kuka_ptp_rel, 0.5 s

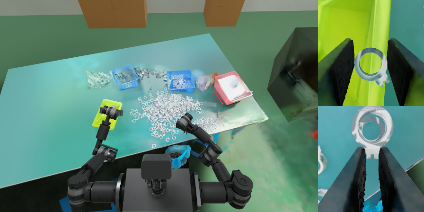R joints 154 -100 37 53 38 -102 -107, 483 -208 50, 9 -5 -100, -44 -90 1, 9. L joints -134 -96 107 -73 4 91 -11, 628 370 121, 46 5 -88, -9 -99 -10, 28. Camera -115 -24 1338, 55 2 -83, 1 -100 -2

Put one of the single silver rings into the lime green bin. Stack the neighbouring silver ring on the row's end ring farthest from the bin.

R: GRIP(4.2)
L: PTP_REL {A1 -11.02, A2 0.69, A3 -17.89, A4 12.63, A5 2.01, A6 -2.27, A7 10.07}
L: GRIP(22.9)
